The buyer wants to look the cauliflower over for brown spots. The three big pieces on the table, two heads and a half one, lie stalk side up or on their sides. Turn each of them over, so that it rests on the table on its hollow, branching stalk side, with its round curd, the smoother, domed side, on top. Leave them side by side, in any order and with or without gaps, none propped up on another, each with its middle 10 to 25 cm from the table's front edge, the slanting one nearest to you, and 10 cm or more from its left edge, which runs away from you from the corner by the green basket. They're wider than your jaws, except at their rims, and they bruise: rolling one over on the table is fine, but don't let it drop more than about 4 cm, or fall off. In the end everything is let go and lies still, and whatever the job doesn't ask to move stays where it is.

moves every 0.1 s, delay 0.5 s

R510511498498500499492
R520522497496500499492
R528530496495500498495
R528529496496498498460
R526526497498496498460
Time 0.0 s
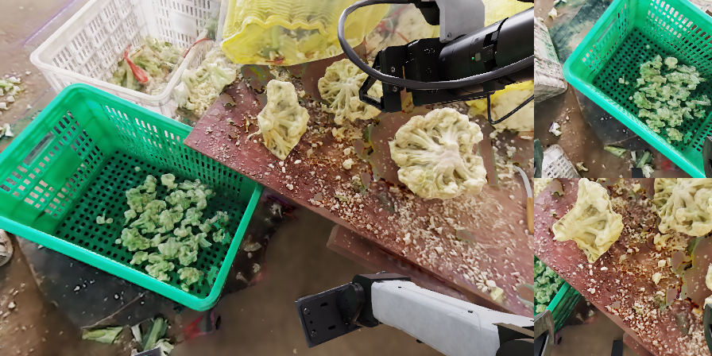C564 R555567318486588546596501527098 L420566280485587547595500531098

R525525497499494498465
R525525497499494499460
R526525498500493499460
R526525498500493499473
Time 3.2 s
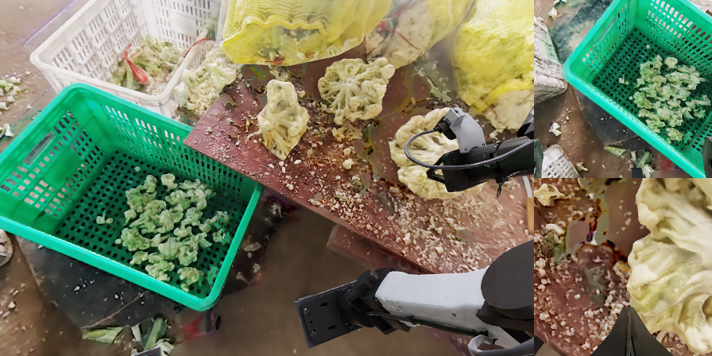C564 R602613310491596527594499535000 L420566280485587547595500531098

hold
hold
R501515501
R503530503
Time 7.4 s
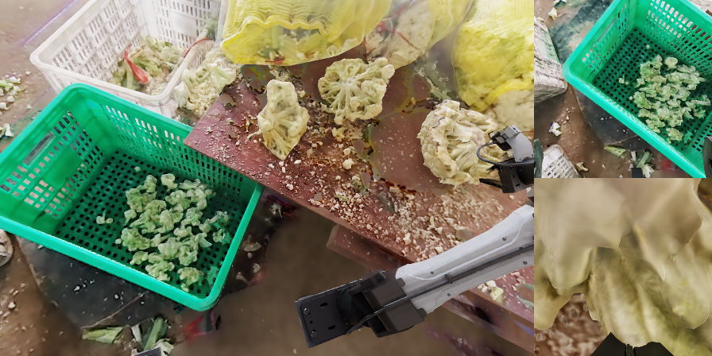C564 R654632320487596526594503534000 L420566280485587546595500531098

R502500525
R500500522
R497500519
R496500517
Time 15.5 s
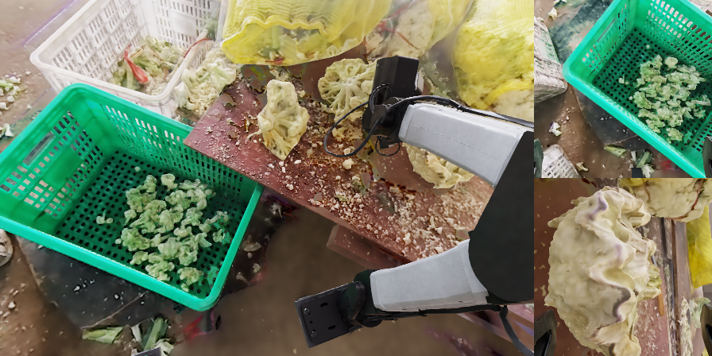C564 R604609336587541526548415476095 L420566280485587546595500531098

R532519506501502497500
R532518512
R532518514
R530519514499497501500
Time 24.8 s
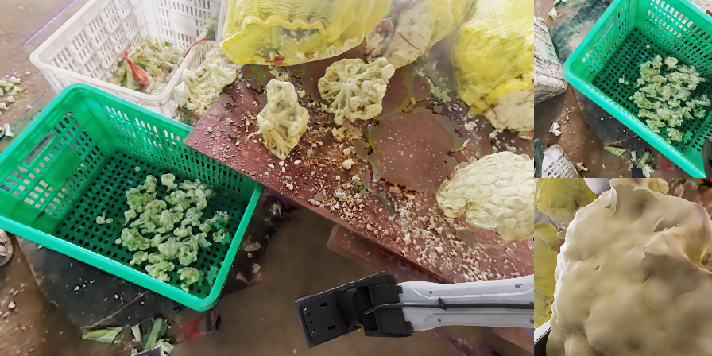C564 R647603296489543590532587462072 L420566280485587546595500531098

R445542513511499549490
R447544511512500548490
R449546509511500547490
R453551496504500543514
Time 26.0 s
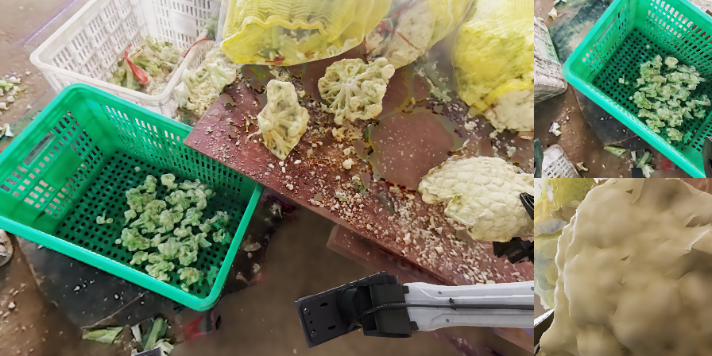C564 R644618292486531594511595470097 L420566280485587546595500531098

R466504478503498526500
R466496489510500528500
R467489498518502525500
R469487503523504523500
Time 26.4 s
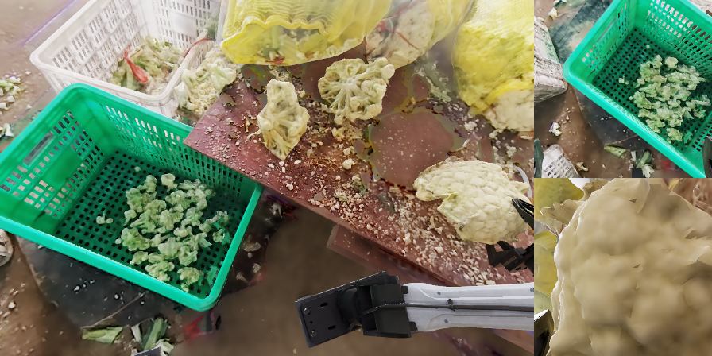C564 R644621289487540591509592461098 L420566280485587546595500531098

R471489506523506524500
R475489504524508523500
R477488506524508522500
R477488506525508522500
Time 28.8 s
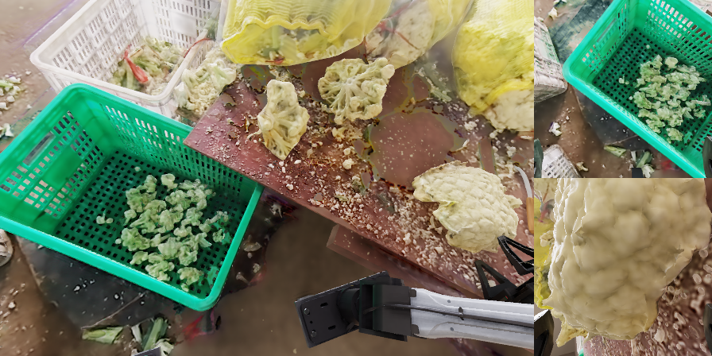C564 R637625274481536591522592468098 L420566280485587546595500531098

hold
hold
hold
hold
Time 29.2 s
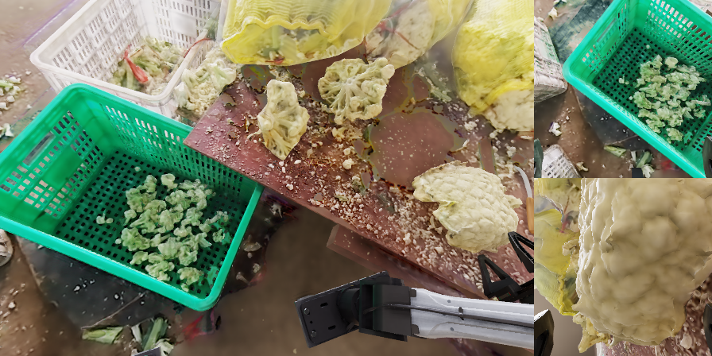C564 R637621276484529594514595473098 L420566280485587546595500531098

hold
hold
hold
hold
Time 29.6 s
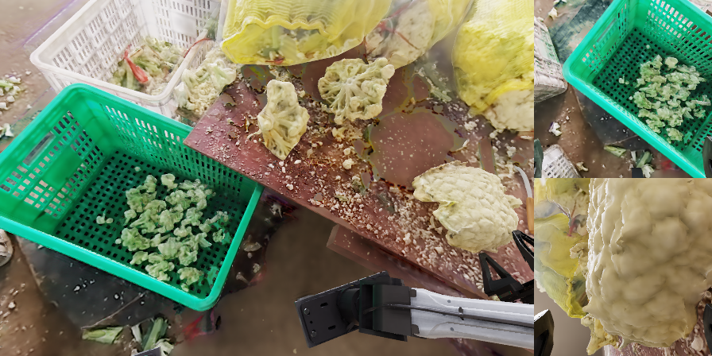C564 R637620276485527595512596474098 L420566280485587546595500531098

hold
R508482497493499494500
R515462494487499489500
R517443503482497484500
R515429512480495480500
R501438532482491485500
R491452546484487491500
R485473549488487497500
R486483545491488499500
R486487540493490499500
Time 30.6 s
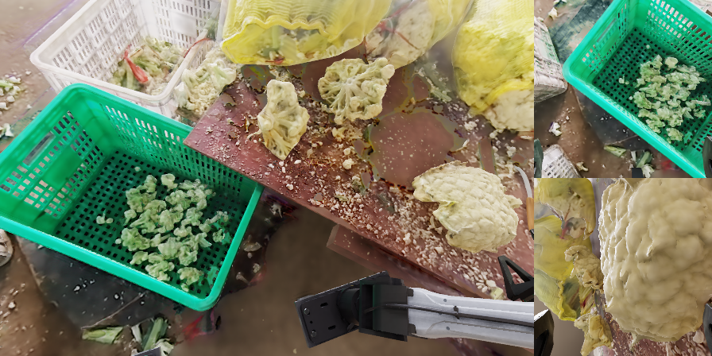C564 R642607276488541590524590463098 L420566280485587546595500531098

R494487525495494496500
R493489527496493495500
R491492531497491495500
R488493539498488495500
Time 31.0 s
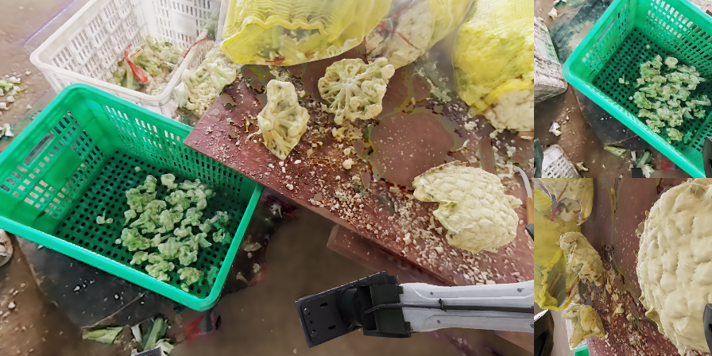C564 R637597291475552582535583457098 L420566280485587546595500531098

R493493531499491495500
R494498530499492496500
R493502532499492497500
R490504539499489497500
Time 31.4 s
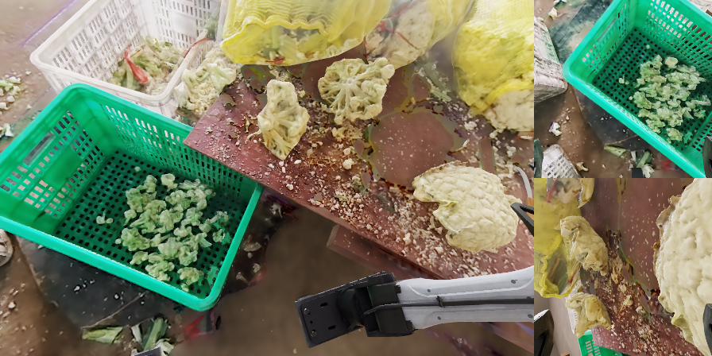C564 R633596300467555577537582457098 L420566280485587546595500531098

R493502532500491496500
R493502532501492496500
R492503533501492497500
R489504540502490497500
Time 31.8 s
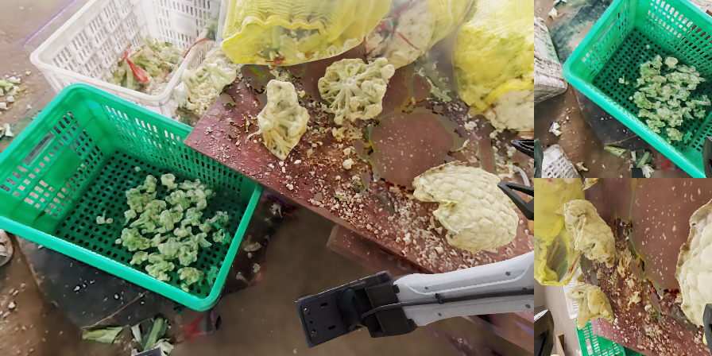C564 R628595310459556572541582459098 L420566280485587546595500531098

R491503533502491497500
R490503533503492497500
R491503534504493497500
R488504541504491497500
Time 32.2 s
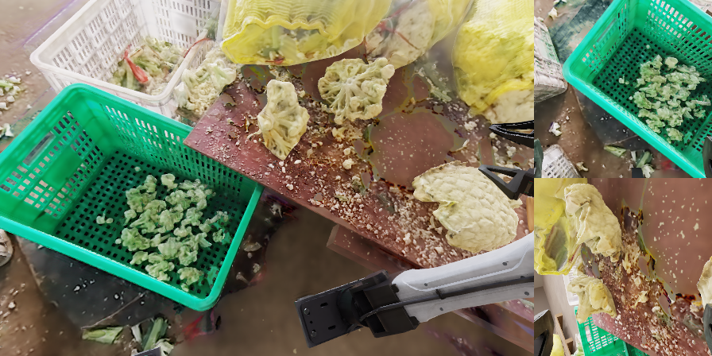C564 R623598319450556566543582463098 L420566280485587546595500531098

R490502535504493497500
R489503536505493497500
R489502537506494498500
R487504544507493498500
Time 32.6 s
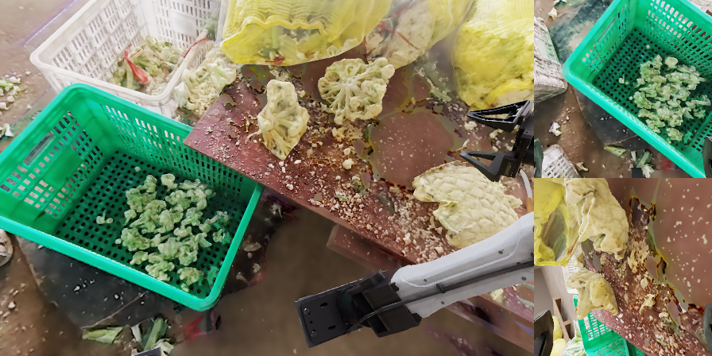C564 R617601328443556560546582466098 L420566280485587546595500531098

R489502536507494498500
R488502537508494499500
R489501539509495499500
R489501544509495499500
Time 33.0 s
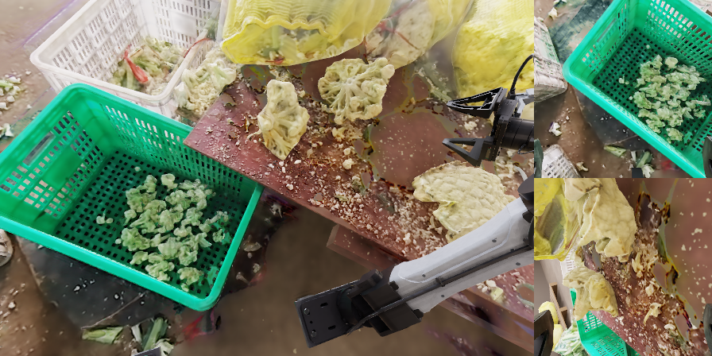C564 R612604337438557554548582470098 L420566280485587546595500531098

R488500538508495499500
R489498535509496499500
R493497531509497499500
R496496530509498498500
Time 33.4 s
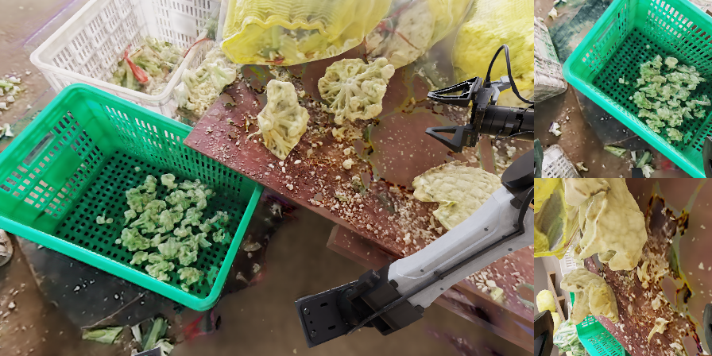C564 R607608346433555550550583474098 L420566280485587546595500531098

R495496528509498499500
R495496525508498499500
R496494523508498499500
R497494522508498499500
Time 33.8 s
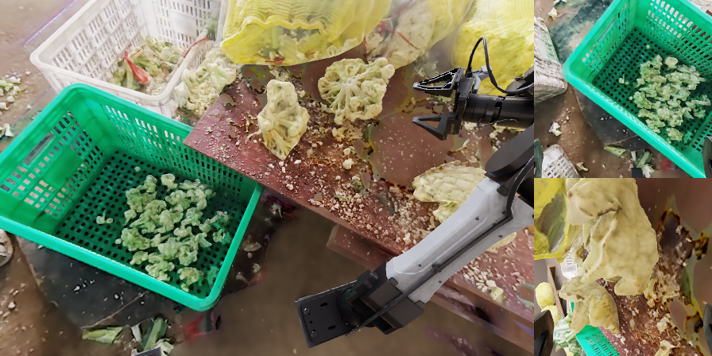C564 R603611354430554548550584479098 L420566280485587546595500531098

R496494520508498499500
R495494520508498499500
R495494520508498499500
R497493518508499499500
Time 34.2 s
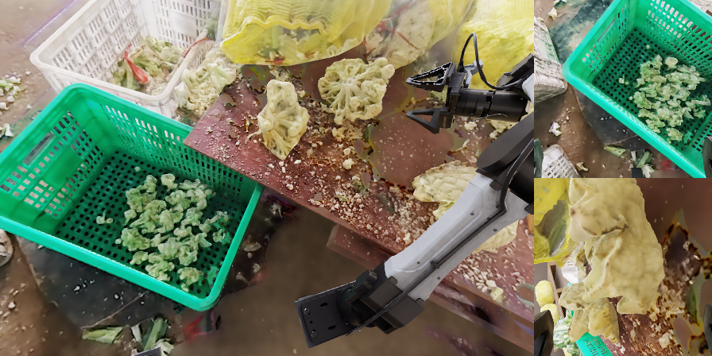C564 R601612359429553547550584481098 L420566280485587546595500531098

R498492515507499499500
R499492513507499499500
R499492512507499499500
R499492512506499499500
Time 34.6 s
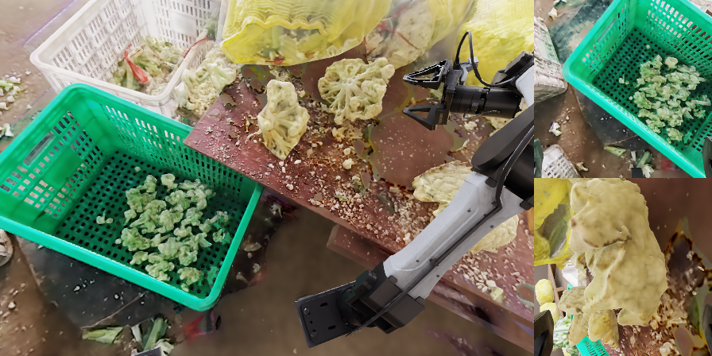C564 R600613362429552547550585483098 L420566280485587546595500531098

R499492511506499499500
R499493510506499499500
R499496506504499499500
R500498503
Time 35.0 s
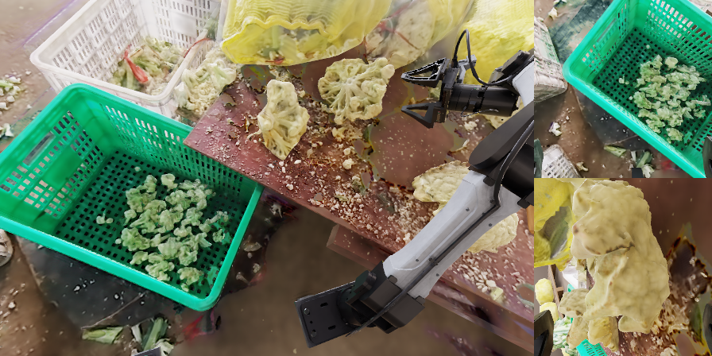C564 R600613363429551547550585484098 L420566280485587546595500531098

R501499501
R500500500
R500500500
hold
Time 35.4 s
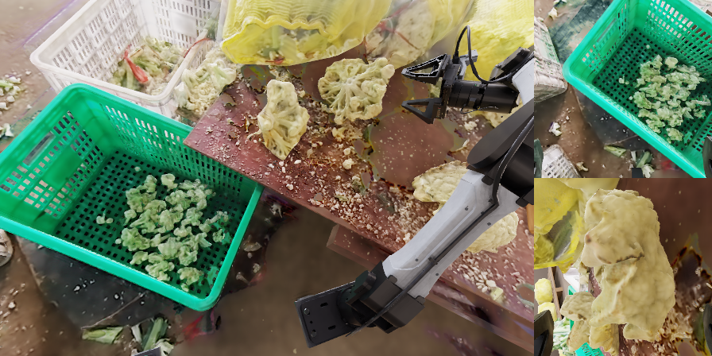C564 R599612365428550549551585489098 L420566280485587546595500531098

R490510505
R480520511
R480520510
R477518513
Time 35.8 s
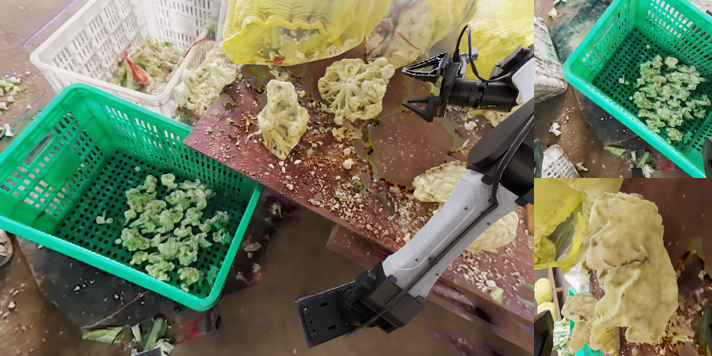C564 R600611365428549549551585489098 L420566280485587546595500531098

R480513517502502497500
R487508512502502497500
R486504515503502496500
R486505518503502494500
R484508518502503495500
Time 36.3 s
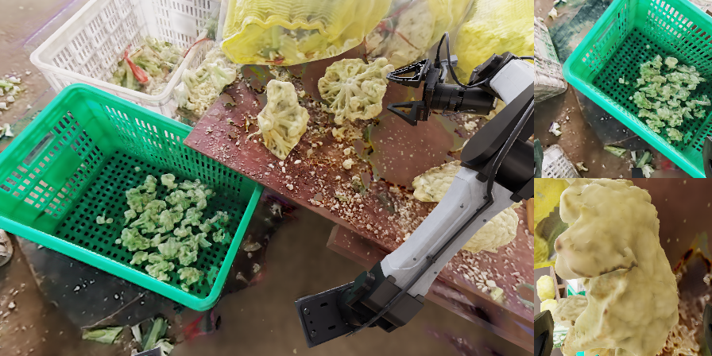C564 R592619368426549547550586488098 L420566280485587546595500531098

R484507518502502495500
R488505515502502495500
R488506513502501494500
R491505508501500495500
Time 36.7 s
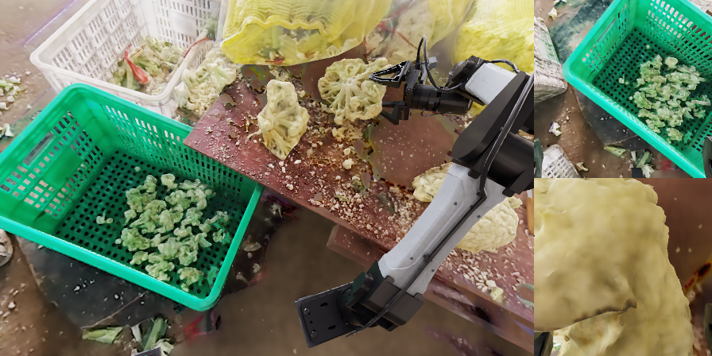C564 R586625372426548547548587488098 L420566280485587546595500531098

R492505505501500495500
R493505504501500495460
R493505503501500495460
R492506502500499495460
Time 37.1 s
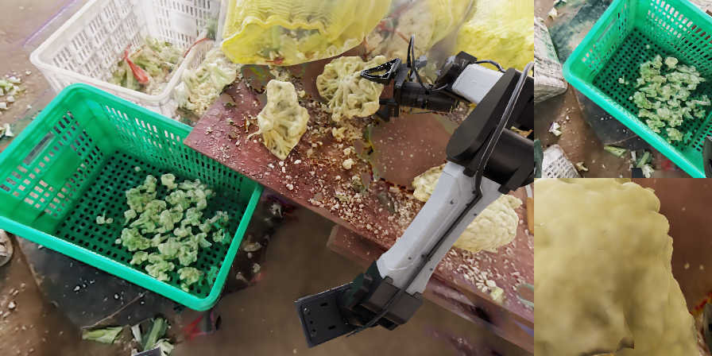C564 R583626376427547549548587487098 L420566280485587546595500531098

R492508501500499495460
R492507501500499495460
R492507501500499495460
R492500501500497489490
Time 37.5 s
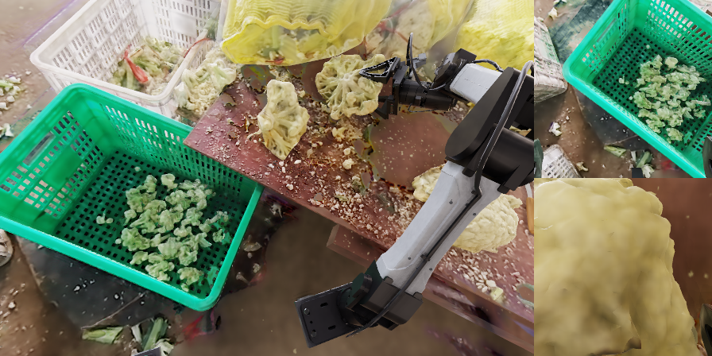C564 R583626377428547550548587488089 L420566280485587546595500531098

R492493500499495482490
R493482498500493476490
R493472496502492473460
R495468492505491472460
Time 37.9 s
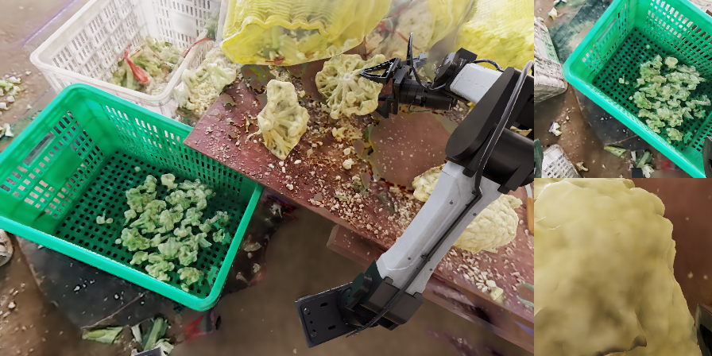C564 R583626377428548550548587488088 L420566280485587546595500531098

R496465489506491473460
R498469490506493479460
R502473491505495486460
R504476494505497491460
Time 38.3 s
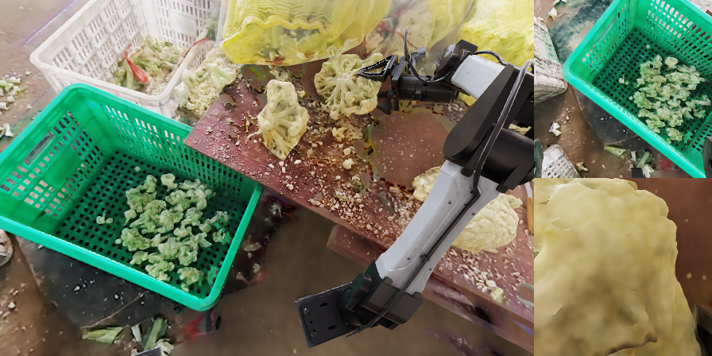C564 R582624377434558547561579488082 L420566280485587546595500531098

R505477495505499494490
R505477496504499494490
R505477496504499494490
R504478497504500495490
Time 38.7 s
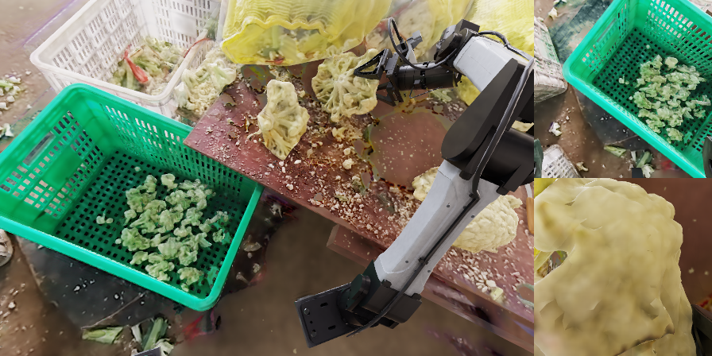C564 R580621376442569543575566495079 L420566280485587546595500531098

R503479500505500497490
R501482503506500499490
R499486505506499502490
R498491505504499502490
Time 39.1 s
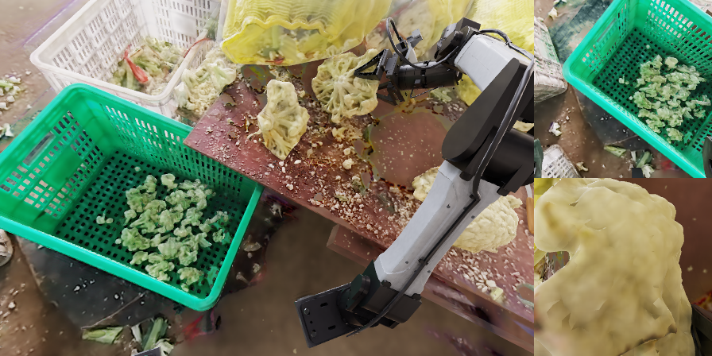C564 R580621375443571542577564495078 L420566280485587546595500531098

R497496505503499503490
R497497505503500503490
R497497505503500503490
R498497504503500503490
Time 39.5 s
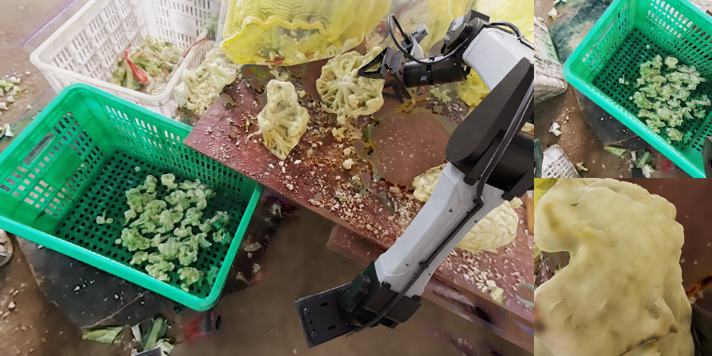C564 R581617373447573543580560496078 L420566280485587546595500531098

R498499502
hold
hold
hold
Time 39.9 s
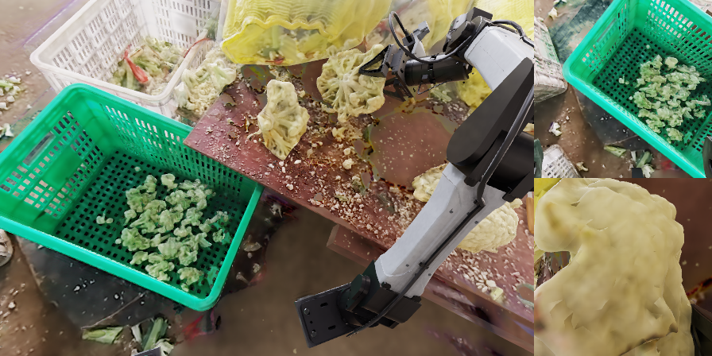C564 R581616374446572544580560498078 L420566280485587546595500531098

hold
hold
hold
R502494495498497492490
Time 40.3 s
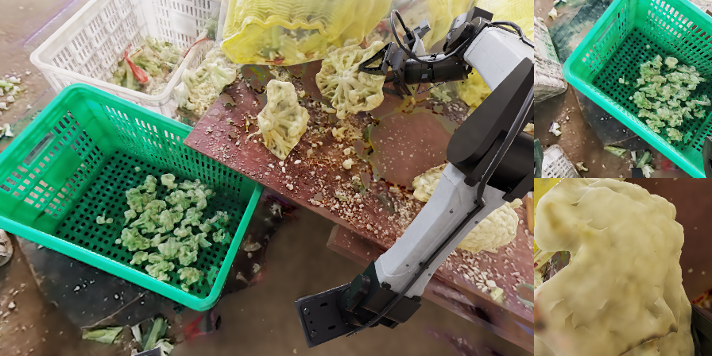C564 R581616375445570545578562499078 L420566280485587546595500531098

R503488491497493485490
R504486486497490478490
R507485483499488472490
R505487478501487470490
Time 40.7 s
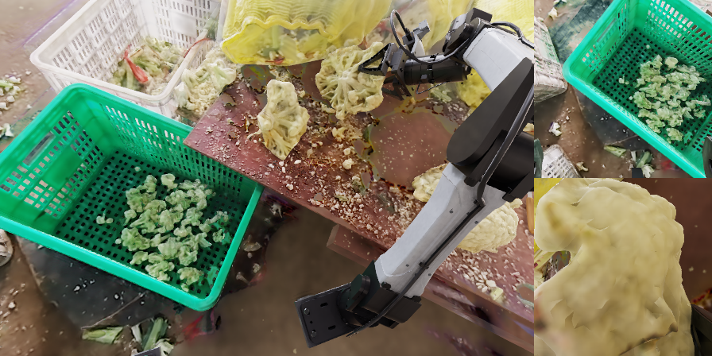C564 R581616375445570545578562499078 L420566280485587546595500531098

R505488475501487469490
R507491473503488469490
R509495473503489468490
R511499474505490467490
R514499478507491466490
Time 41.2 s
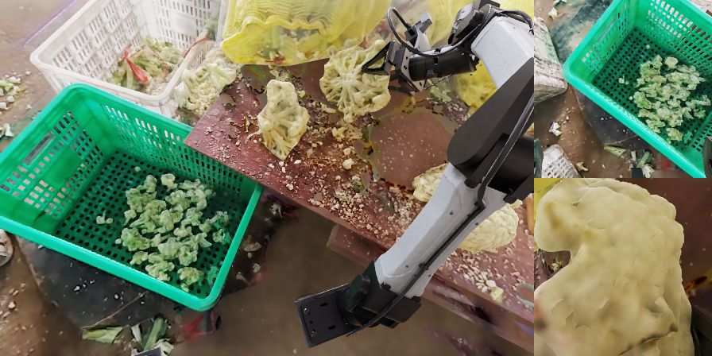C564 R582611371454579541587548506078 L420566280485587546595500531098

R515498482509491465490
R518497485510492464490
R519497487511493463490
R520497488511495463490
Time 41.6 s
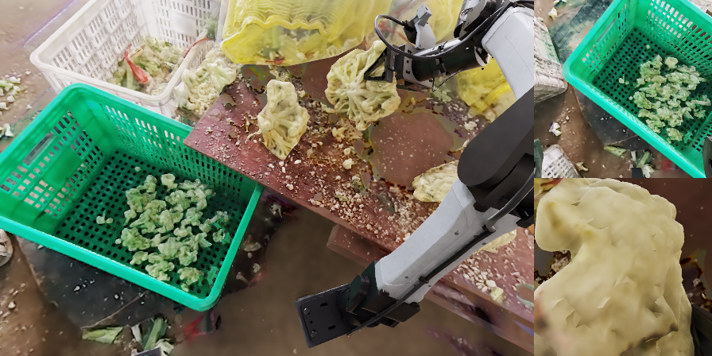C564 R580607362467585540594527519077 L420566280485587546595500531098

R521497488511496462490
R522496490511497462490
R523496491511498461490
R525495491510499460490
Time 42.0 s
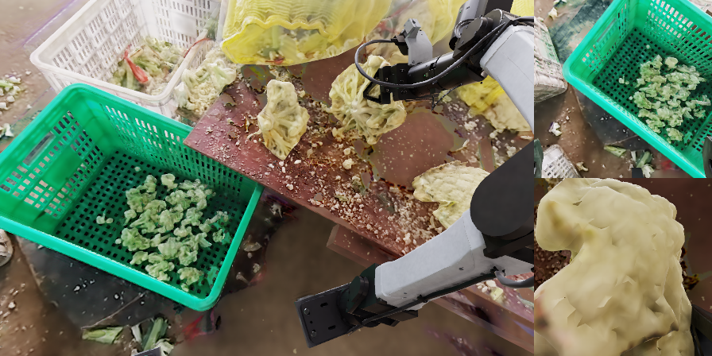C564 R579606352483588545595503530077 L420566280485587546595500531098

R526494491510501460490
R527493491509502459490
R529494489507504458490
R531494488505506457490
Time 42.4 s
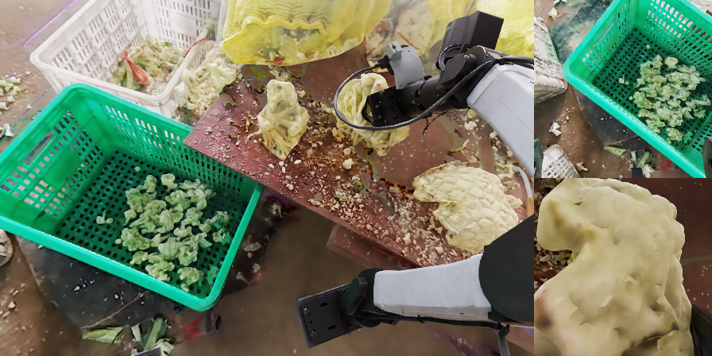C564 R578608343500586551590478538077 L420566280485587546595500531098

R533494487503509457490
R534493486502511457490
R530504484498512460460
R527511483495512462460
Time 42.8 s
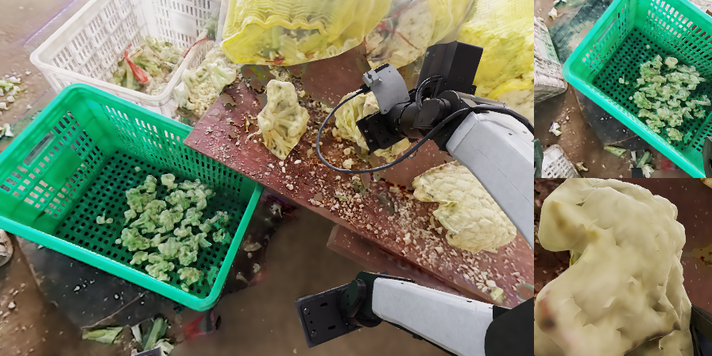C564 R576609336515579559578453542077 L420566280485587546595500531098

R531515484496514462460
R534520484496516463460
R536525483496518464460
R534529483495518465490
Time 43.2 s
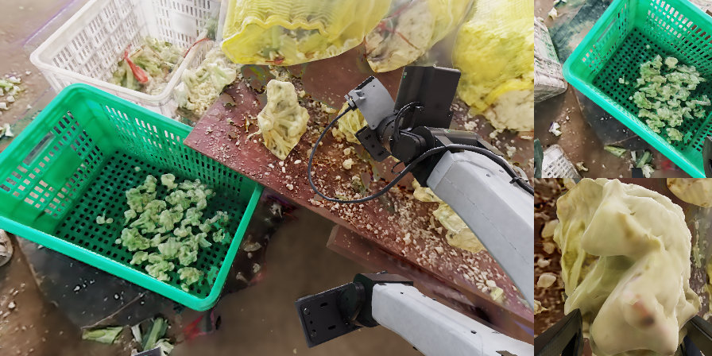C564 R576608334533567567560431540059 L420566280485587546595500531098

R530530483494516467490
R527530482493515470490
R524531480492514472490
R521534479490512474490
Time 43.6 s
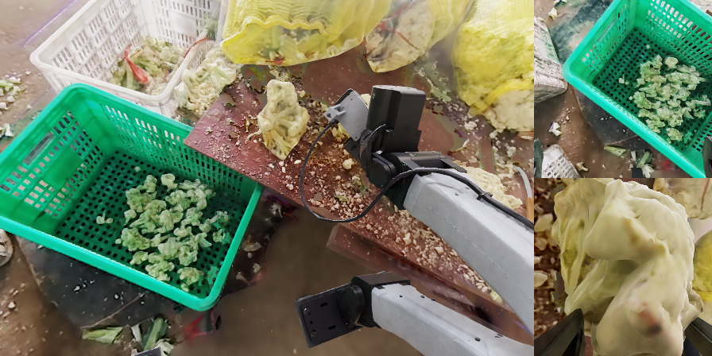C564 R575610334544554571545418534058 L420566280485587546595500531098

R514537472487512478532
R510539466484512482532
R507540463482512485527
R505528467488511487500
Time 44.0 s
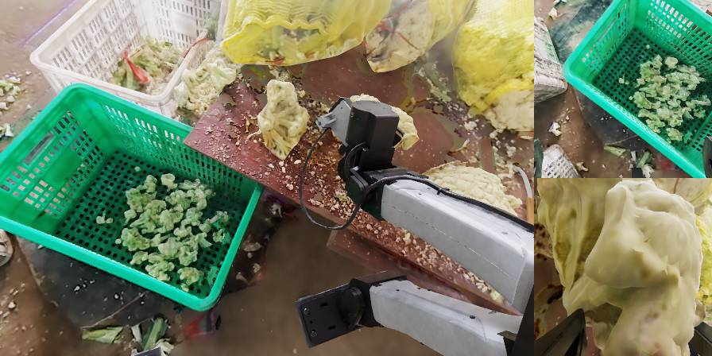C564 R577612335557538573532408523056 L420566280485587546595500531098

R505520473491510488500
R507520474491510489500
R512517476491511488500
R512514478491511488510
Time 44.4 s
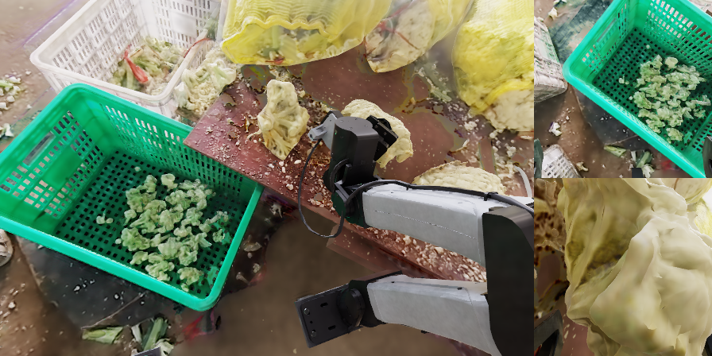C564 R576620331562535570523406526088 L420566280485587546595500531098

R511513478491510488510
R508512477490510488507
R509509478492510488500
R511505479493511488500
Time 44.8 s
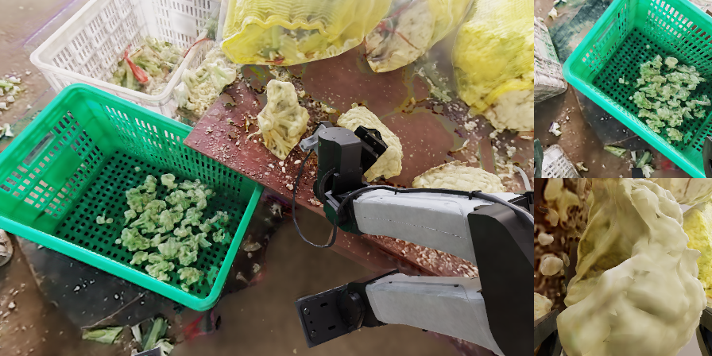C564 R573622329561536570524407526088 L420566280485587546595500531098

R515502482495512487500
R517499484496512487500
R518498485497511486500
R518497485497511486500
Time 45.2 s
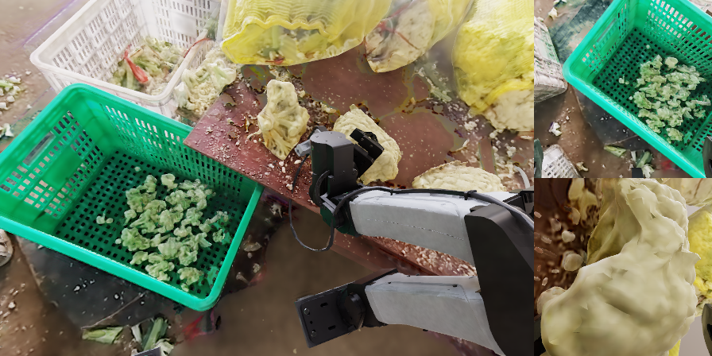C564 R571625327560540570525408531097 L420566280485587546595500531098

R518497485497511486500
R518496486497511486500
R517495488498510487500
R516494489499509489500
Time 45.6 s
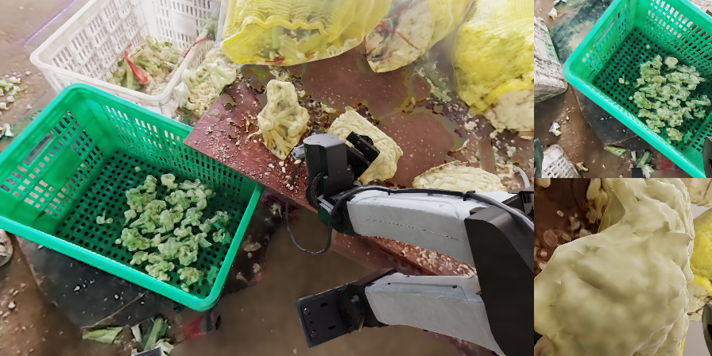C564 R570627326560542569526409532097 L420566280485587546595500531098

R514494490500507491500
R511494493501506493500
R509493495502505494500
R507494497502504495500
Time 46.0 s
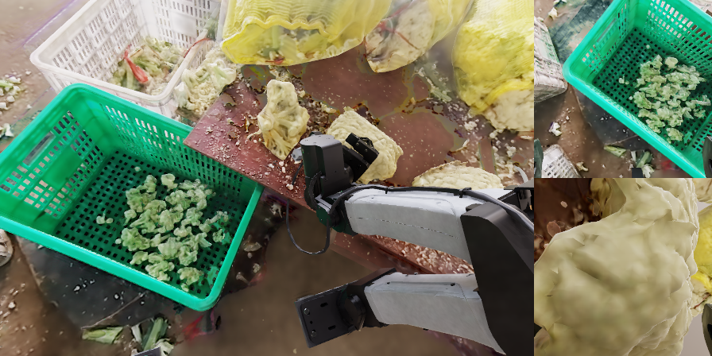C564 R571627325563541566523409534097 L420566280485587546595500531098

R505494498502503497500
R503496499
R501498500
hold
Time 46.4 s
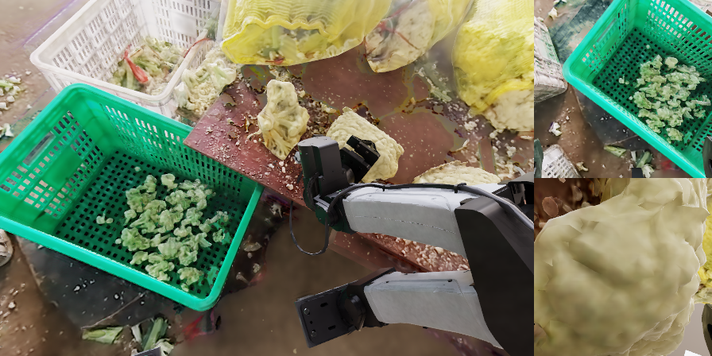C564 R573627323568538563519408535097 L420566280485587546595500531098

hold
hold
R489493492
R479487483
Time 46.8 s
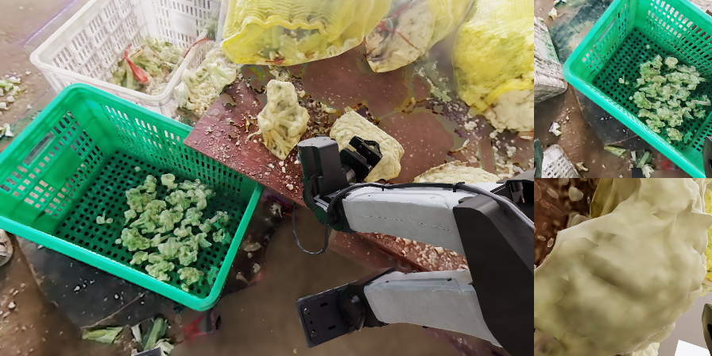C564 R574626323571535561517407533097 L420566280485587546595500531098

R481487484
R482488488496497499500
R484492490490494496500
R478493492485489493500
R474493493483486492500
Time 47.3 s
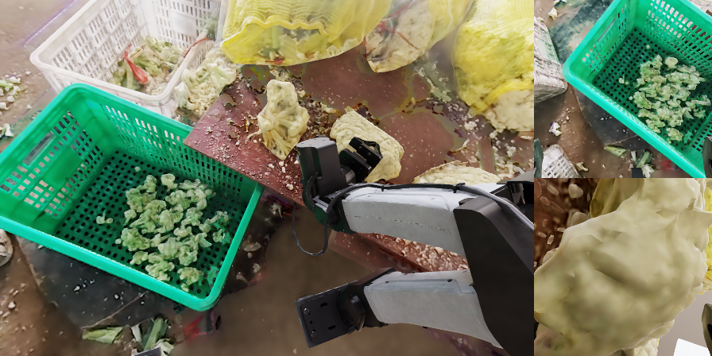C564 R572625321570535562516407534097 L420566280485587546595500531098

R473493494480485491500
R472494493478484489500
R469492495476483489500
R467493495475482489500
